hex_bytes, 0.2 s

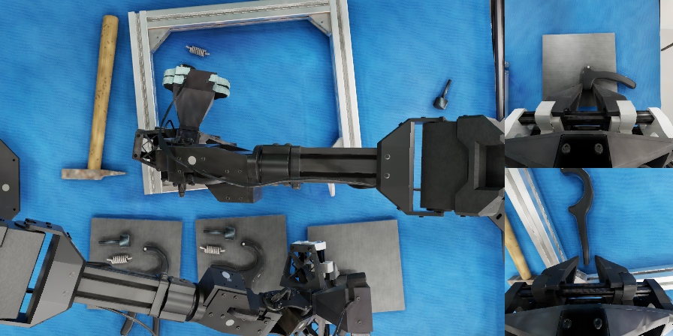R -103 820 56, -11 98 16, 98 14 -13, 30. L 138 808 -165, 59 81 4, 7 0 -100, 19. Camera 836, 1 100 3, 100 -1 0

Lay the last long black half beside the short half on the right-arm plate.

800800800800800800FFF8008008007FD803808FFF
